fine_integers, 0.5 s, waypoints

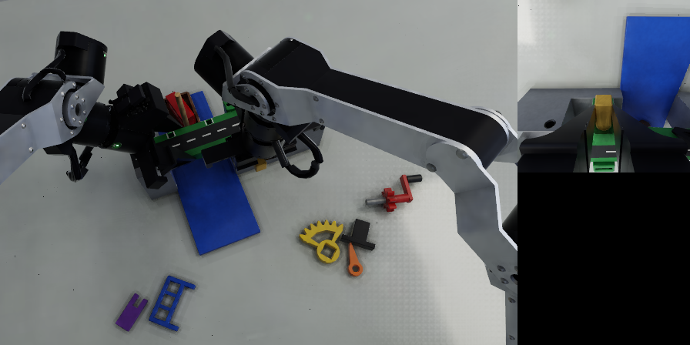R 384 -59 85, 17 5 -98, -16 99 2, 18. L 431 49 88, 10 -62 -77, 99 17 0, 54. Camera 109 2 636, 41 -9 -91, -22 -98 0
38378,-5862,8480,-2347,29533,477,1791,43091,4892,8805,16515,19515,-5893,5402

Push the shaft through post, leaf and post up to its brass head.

38920,-5598,8305,-2367,29650,249,0,43073,4868,8820,16532,19489,-5902,7166
